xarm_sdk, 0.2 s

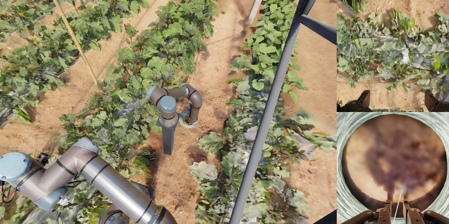R -150 -726 90, -9 17 -98, -88 -47 0, 22. L 366 362 1214, 46 -1 -89, -1 100 -1, 88. Camera -215 348 1941, 17 -52 -83, -95 -32 0
right.set_servo_cartesian([-150.4, -725.8, 89.5, 179.8, 11.2, -62.1])
right.set_gripper_position(214)
left.set_servo_cartesian([365.9, 361.6, 1214.3, -179.2, 27.2, -178.9])
left.set_gripper_position(850)

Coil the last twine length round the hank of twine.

right.set_servo_cartesian([-149.3, -723.8, 85.5, 179.9, 11.3, -62.0])
right.set_gripper_position(211)
